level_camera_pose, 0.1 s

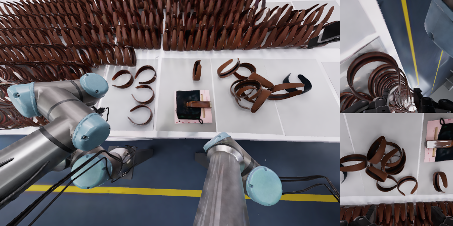R 391 213 241, 4 88 47, -100 0 8, 87. L -489 463 139, -80 58 -15, -26 -56 -79, 42. Camera 644, -3 95 30, 100 3 0
R598553310504588547400500508087 L378616285420558485474444421042

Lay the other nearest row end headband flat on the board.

L373619284420558485474444421042
